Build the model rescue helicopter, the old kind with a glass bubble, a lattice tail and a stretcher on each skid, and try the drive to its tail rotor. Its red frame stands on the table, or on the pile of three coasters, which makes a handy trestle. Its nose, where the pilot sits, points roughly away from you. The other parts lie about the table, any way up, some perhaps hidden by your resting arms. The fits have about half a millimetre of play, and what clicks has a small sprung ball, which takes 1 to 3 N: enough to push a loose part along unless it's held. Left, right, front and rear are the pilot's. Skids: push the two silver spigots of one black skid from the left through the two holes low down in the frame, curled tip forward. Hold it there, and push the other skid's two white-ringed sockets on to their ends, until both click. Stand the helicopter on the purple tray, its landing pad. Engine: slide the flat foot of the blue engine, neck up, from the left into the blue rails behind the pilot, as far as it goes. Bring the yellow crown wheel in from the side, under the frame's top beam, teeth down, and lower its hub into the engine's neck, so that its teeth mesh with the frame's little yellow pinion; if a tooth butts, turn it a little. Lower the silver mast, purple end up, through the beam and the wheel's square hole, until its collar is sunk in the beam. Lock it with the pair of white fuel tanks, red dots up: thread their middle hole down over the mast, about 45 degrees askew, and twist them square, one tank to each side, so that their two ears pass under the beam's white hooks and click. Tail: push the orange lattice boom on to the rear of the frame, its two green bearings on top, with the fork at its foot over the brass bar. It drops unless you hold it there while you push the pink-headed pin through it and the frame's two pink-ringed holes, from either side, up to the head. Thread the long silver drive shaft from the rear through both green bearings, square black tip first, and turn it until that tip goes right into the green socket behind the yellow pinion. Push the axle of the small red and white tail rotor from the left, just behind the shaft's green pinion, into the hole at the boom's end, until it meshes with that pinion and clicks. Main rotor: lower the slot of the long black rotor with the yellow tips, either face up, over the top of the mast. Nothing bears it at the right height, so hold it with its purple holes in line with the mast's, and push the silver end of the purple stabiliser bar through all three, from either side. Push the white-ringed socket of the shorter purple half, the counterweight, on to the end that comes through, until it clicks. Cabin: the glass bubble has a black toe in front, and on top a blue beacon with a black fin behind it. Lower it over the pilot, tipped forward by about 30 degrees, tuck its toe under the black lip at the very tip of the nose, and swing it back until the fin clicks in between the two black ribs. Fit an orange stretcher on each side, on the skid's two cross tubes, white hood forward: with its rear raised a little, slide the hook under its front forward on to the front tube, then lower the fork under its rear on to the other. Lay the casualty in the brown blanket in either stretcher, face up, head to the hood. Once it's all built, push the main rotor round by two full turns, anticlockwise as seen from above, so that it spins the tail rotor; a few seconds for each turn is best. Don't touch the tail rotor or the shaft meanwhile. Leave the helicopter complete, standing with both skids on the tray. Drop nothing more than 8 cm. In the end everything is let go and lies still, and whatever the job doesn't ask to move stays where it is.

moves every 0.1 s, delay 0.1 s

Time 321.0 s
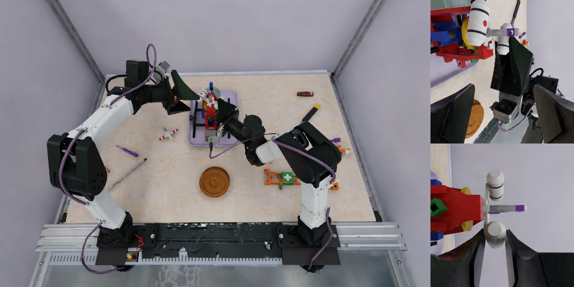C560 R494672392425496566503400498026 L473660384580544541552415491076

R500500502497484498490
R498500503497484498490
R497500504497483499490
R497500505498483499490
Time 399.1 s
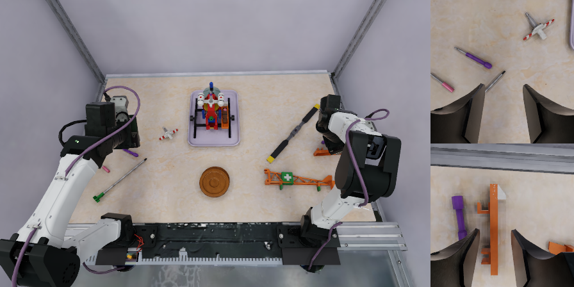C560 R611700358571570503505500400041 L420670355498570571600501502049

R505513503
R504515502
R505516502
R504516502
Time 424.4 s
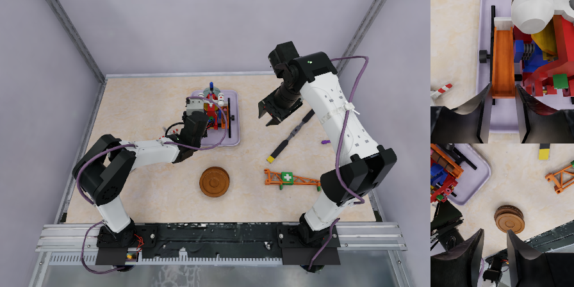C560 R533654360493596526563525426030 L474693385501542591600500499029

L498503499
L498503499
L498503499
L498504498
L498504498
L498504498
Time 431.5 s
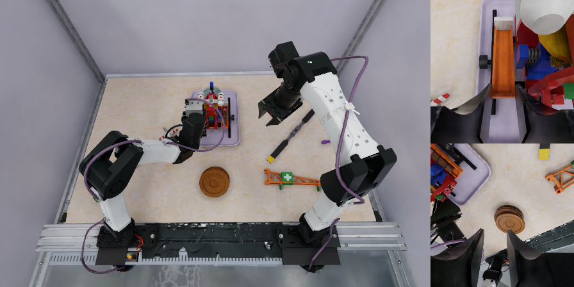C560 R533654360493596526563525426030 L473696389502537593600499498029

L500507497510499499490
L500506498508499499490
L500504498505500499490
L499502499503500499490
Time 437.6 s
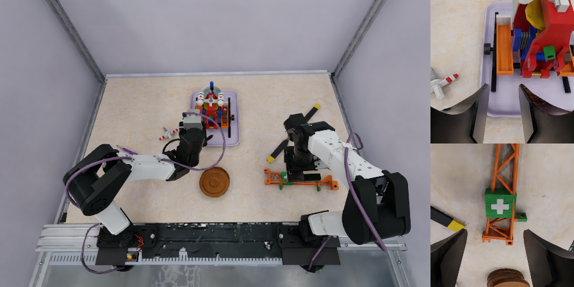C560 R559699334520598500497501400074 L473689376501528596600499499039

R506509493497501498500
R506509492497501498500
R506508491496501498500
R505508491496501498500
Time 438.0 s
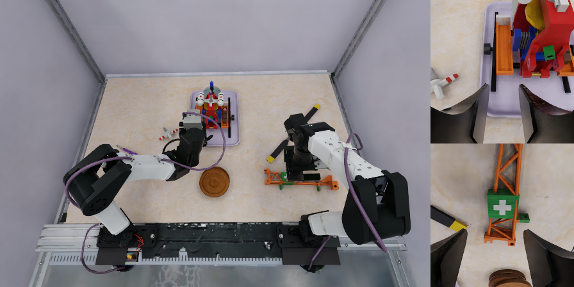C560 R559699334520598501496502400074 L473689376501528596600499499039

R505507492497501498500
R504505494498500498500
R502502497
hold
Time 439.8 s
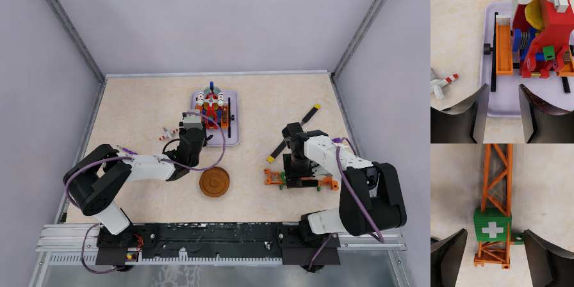C560 R561709331523597497495498400074 L473689376501528596600498499039

R499511501
R499509501
R499506501
R499503501
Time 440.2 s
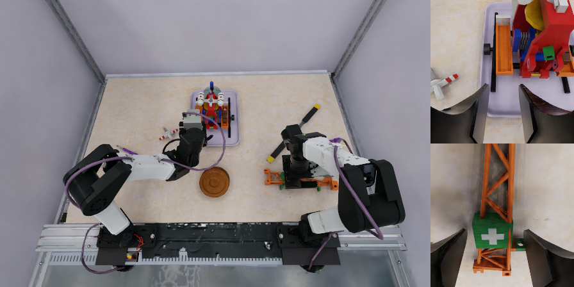C560 R560712331523597497495498400074 L473689376501527596600498499039

hold
hold
hold
hold
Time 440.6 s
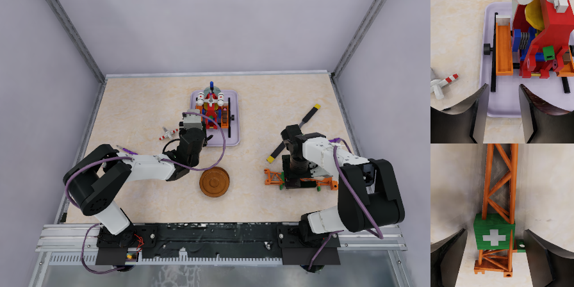C560 R560712332523597497495499400074 L473689376501527596600498499039

hold
hold
R500500500500500501460
R500500500500500501460
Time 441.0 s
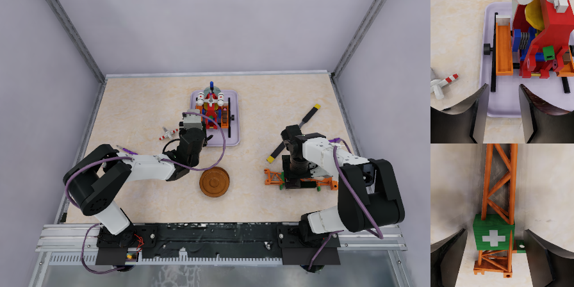C560 R560712332522597498495499400068 L473689376501527596600498499039

R499500500500500501460
R499500500500500501460
R499500500500500501460
R499499500500500501460
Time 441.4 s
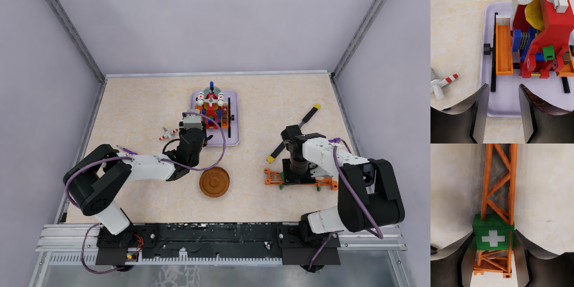C560 R560712332523597498495499400044 L473689376501527596600498499039

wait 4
R499494500 L485502495499499500500
R499489499 L471503491497496500500
R499484499 L458503486496495500500
R499477499 L455495487497493498500
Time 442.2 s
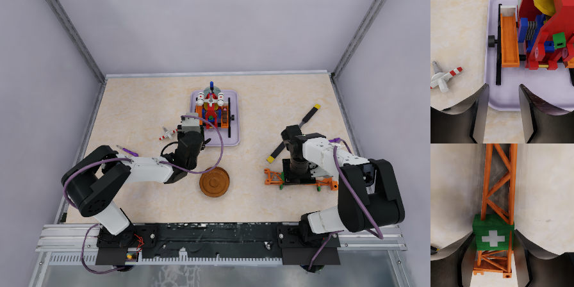C560 R560712331522597497495498400044 L469692374500530595600501500039

R499470502 L452494487497492498500
R499465505 L453499485496492499500
R499472504 L466504488496494500500
R500481501 L465506487495493500500
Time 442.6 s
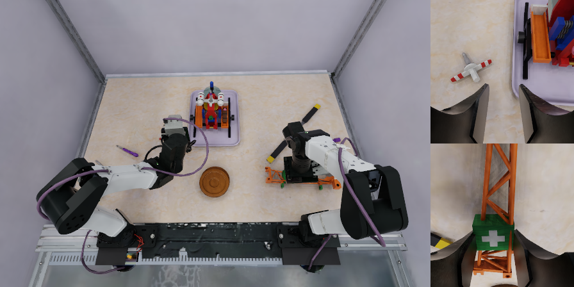C560 R560706331522598498495499400044 L456690369494531595600499507039

R500488499 L463506487494492500500
R500490500 L453507483493490499500
R499490503 L464503487495492499500
R499490504 L465505486495492499500
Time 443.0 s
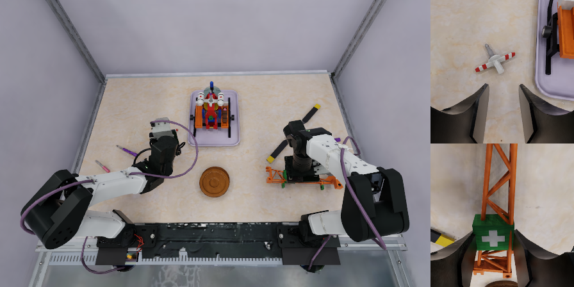C560 R560704330522597496495497400044 L445690366486534593599498515039

R499491505 L463509484494491500500
R499494503 L454511481492489500500
R500498501 L463508485494491500500
L465506485494491500500
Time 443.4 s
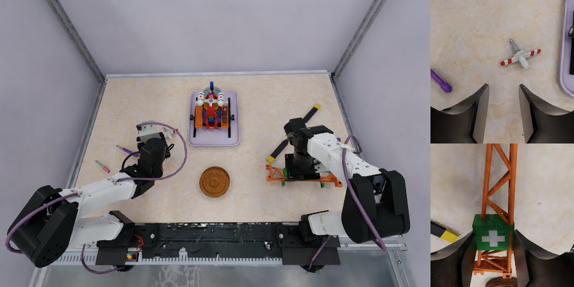C560 R560702331522598497495498400044 L433690361477537590597497525039

L463510482493490500500
L454512479492487500500
L464509483493489499500
L465510482493488499500
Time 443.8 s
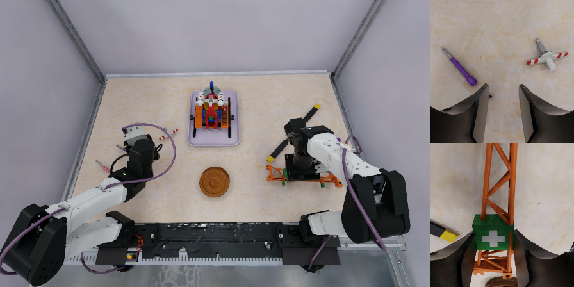C560 R560702331522598497495498400044 L423691358469539587594498534039

L464512481492487499500
L456512478492484499500
L452511476492482498500
L454511475492481498500
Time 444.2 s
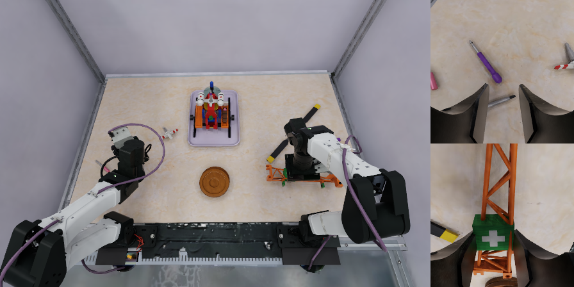C560 R560702331522598497495498400044 L412692354458542580588498547039

L460511477492483498500
L461512477492483498500
L461510477493482498500
L465508480494484498500
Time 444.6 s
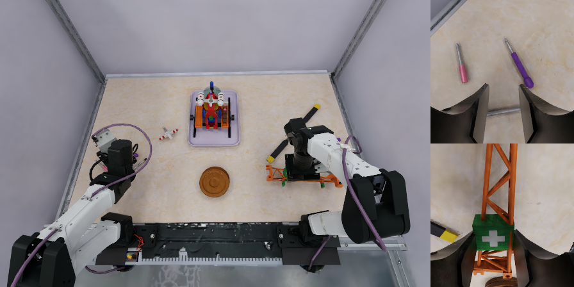C560 R560702331522598497495498400044 L399694348445546569578499563039

L470506482496486498500
L475504485497488498500
L477503487498489498500
L481503489498490499500
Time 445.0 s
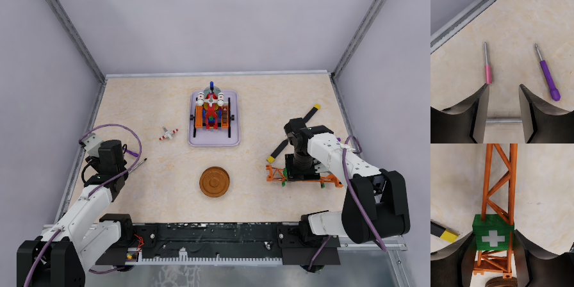C560 R560702331522598497495498400044 L389695343435549558567500575039

L487506492498493499500
L491508495498496499500
L492510496498497499500
L493511498
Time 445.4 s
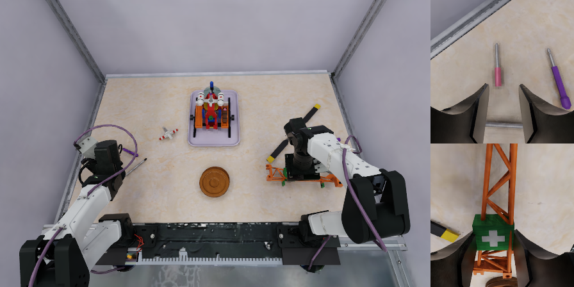C560 R560702332522598498495499400044 L386697342433550555563501577039

L494510499
L494510501
L495506500
L496503501
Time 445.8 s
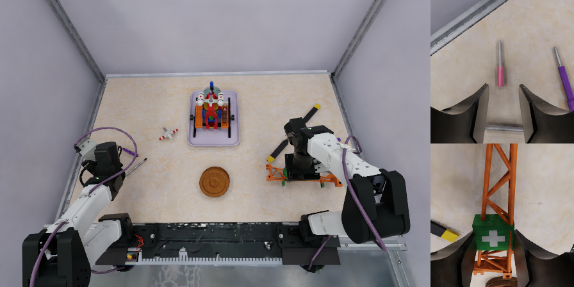C560 R560702332522598498495499400044 L385700341432551553562500578039

L497500500
L497500500
L497501499
L497501498
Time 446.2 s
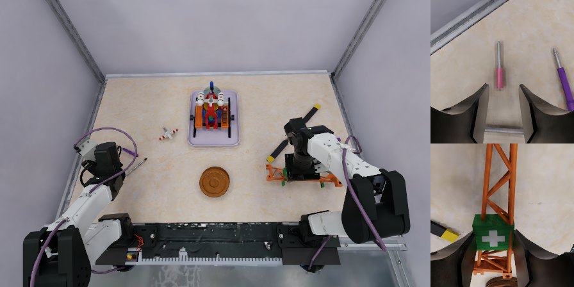C560 R560702332522598498495499400044 L385700342433550554562499578039

L497501498
L498501498
hold
hold
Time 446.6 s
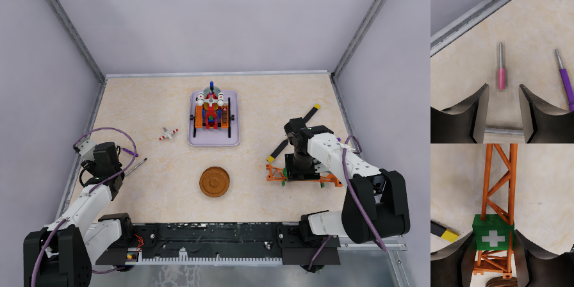C560 R560702332522598498495499400044 L384700342432551553562500579039

hold
L499505500
L498508501
L496515502
L496516504
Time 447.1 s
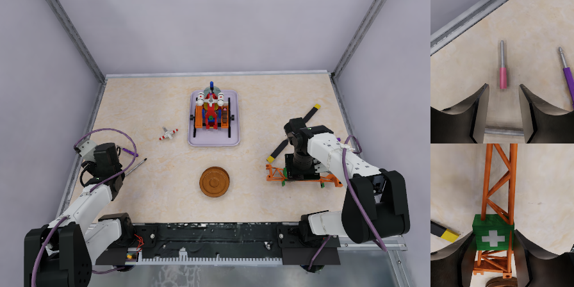C560 R560702332522598498495499400044 L384702341432552552562502579039

L497511505
L498506507504501501500
L498502509505501501500
L498500508505500501500
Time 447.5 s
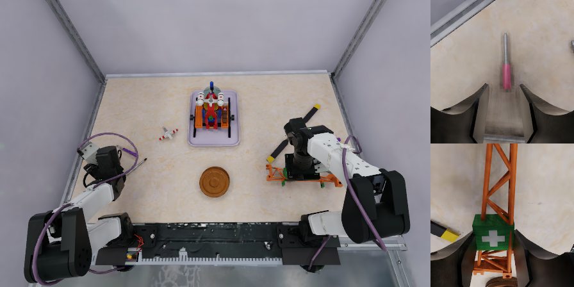C560 R560702332522598498495499400044 L383708340432553551562503578039

L498501507504500501500
L498500507504500501500
L498503506
L498505505
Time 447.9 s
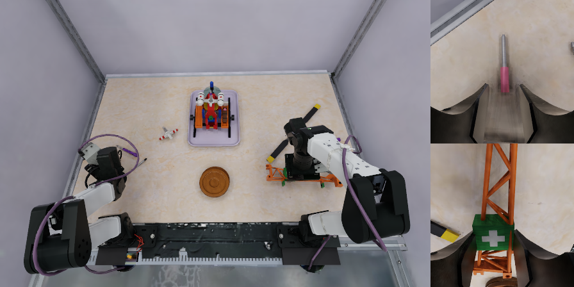C560 R560702332522598498495499400044 L383710342432552552562502578039

L498505505
L498502505
L499501503
hold
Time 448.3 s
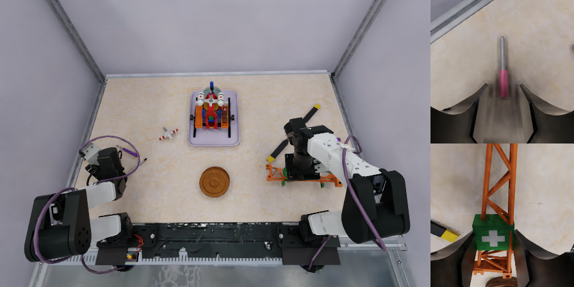C560 R560702332522598498495499400044 L382711343432550553562501579038

hold
hold
L500501500500500500462
L500501500499500500462
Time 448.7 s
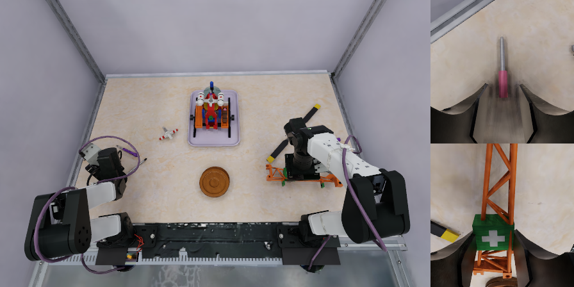C560 R560702332522598498495499400044 L382711343432550553562501579032

L500501500499500500476
L500501499499500500491
L500501499499500500491
L500501499499500500491
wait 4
R497495501502493504490 L500492499
R495489502504487509490 L501484499
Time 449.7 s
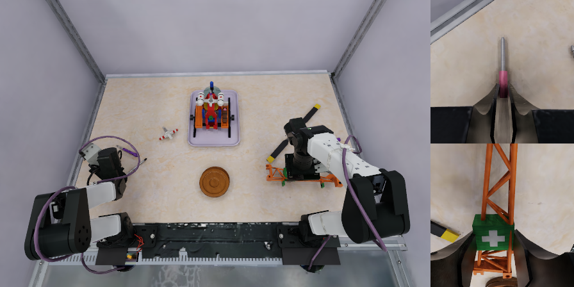C560 R560702331522598498495499400044 L382711343432550554562501578011

R492485504507481513490 L501473499
R489482505509477515490 L500461503501501500491
R485483505511474514490 L501465506499504500491
R483486504511472513490 L503476504495507500491
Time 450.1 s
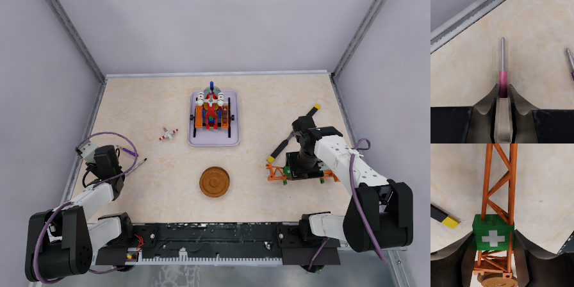C560 R559698332512599505509504400044 L382704343432550554562501578011

R482488505512472512490 L506488502490511499491
R482488506513472511490 L508490503488514499491
R481488507513471510490 L511484509489519500491
R481487509515471509490 L514479513489522500491
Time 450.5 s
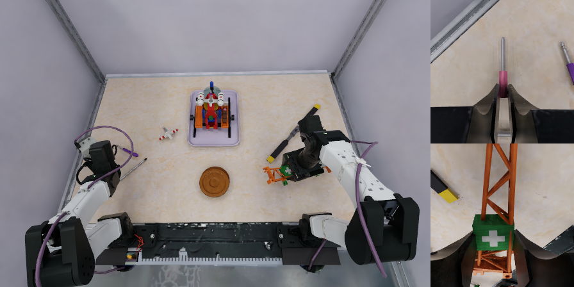C560 R556695332499599514532513406044 L383702342438557554569508572011

R480488509516471509490 L518480515489525500491
R479488509517471508490 L520481515490527500491
R479488510517471507490 L523483515490529500491
R479488511518471507490 L525485515490530500491
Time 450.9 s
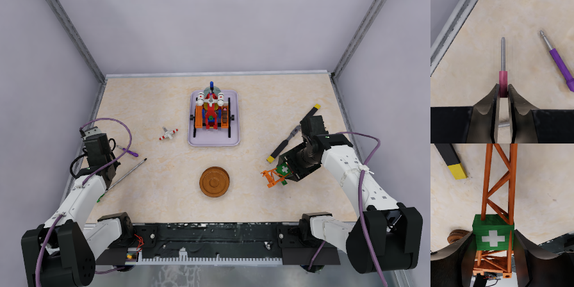C560 R552693333488597522552525419044 L388698345451564559583515553011

R478488512519471506490 L527484517492530500491
R478488511520471506490 L528484518493530500491
R476487512521470506490 L530485519494531500491
R476486512521470506490 L532485520495532500491
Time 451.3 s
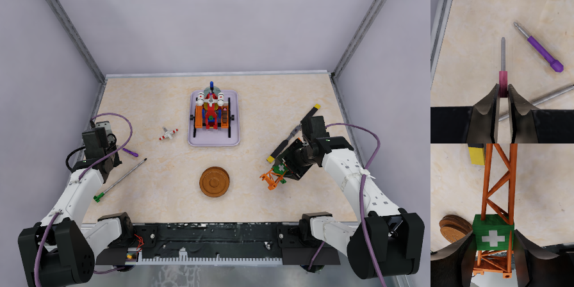C560 R548692334478593529568536436044 L394696348467571562594519528011

R475487512522470505490 L533485521496532500491
R475487512522470505490 L534485521497533499491
R474486512523471505490 L536484522498533499491
R474485513524471505490 L536484522499533499491
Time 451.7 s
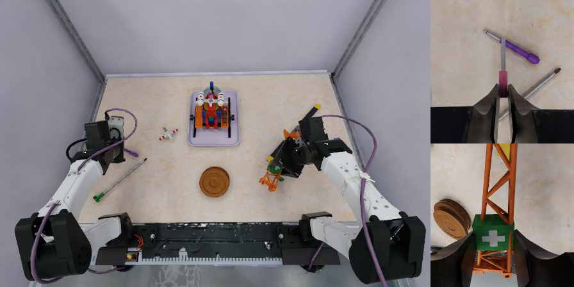C560 R544691335468588535580545460044 L401694352485577562598520500011

R474485514524471505490 L538484522500533499491
R474485514525471505490 L538485521501533498491
R473485514525471505490 L539485522502533498490
R473485513526471506490 L539485522503533497490
